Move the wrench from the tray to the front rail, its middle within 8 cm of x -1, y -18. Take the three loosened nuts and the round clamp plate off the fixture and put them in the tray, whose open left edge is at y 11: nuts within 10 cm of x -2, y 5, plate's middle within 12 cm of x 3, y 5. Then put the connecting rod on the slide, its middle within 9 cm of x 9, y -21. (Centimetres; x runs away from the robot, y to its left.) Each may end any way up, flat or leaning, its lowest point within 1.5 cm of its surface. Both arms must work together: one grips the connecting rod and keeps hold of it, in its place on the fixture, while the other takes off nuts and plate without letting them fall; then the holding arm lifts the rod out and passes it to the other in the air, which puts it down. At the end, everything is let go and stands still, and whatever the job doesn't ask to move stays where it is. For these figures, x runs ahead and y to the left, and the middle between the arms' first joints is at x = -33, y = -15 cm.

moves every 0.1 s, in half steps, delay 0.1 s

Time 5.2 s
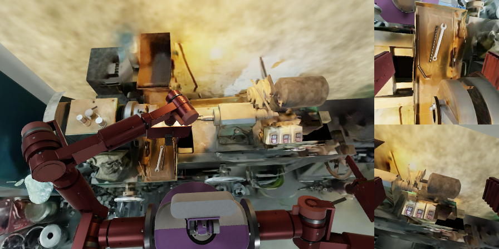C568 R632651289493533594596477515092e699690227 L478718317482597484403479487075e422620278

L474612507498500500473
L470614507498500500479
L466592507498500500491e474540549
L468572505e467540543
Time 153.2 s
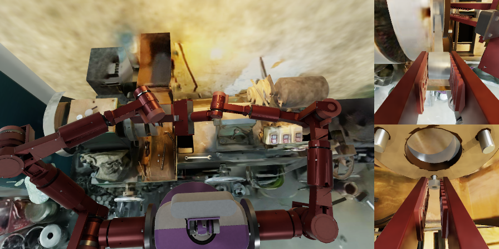C568 R474741355425562522496462592009e622684332 L469714338500600509600499505016e396623280

R504498506534498499491
R504498508534500499491
R504500506536500501491
R504502506536500501491
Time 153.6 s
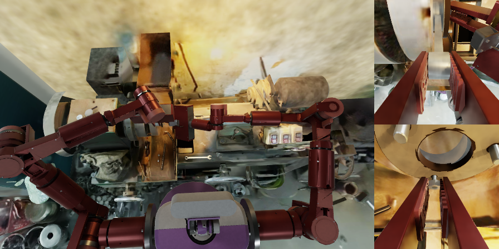C568 R474741356424553537496440580009e621679331 L469714338500600509600499505016e396623280

R502502504508500498491
R502502502482500497491
R504500502474502499491
R504502502472502499491
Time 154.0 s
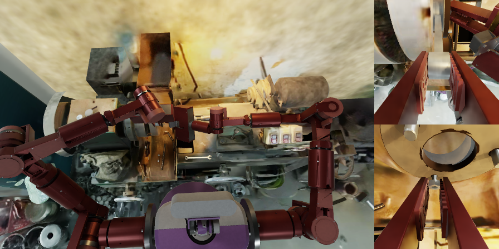C568 R474741356424553537495438578009e621678331 L469714338500600509600499505016e396623280

R504504500472502497491
R504504500472502497491
R504504500472502499491
R504504500472502499491
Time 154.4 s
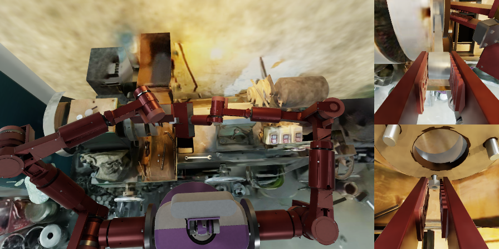C568 R474741355425561526494455589009e621678331 L469714338500600509600499505016e396623280

R504504500470502499491
R504504500470502499491
R504504500472502499491
R504504498472502497491
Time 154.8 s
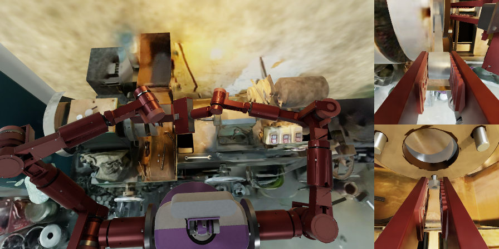C568 R474741355425565513494474596009e621685332 L469714338500600509600499505016e396623280

R504504500472502497491
R504504500472502499491
R504504498472502499491
R504504498472502497491
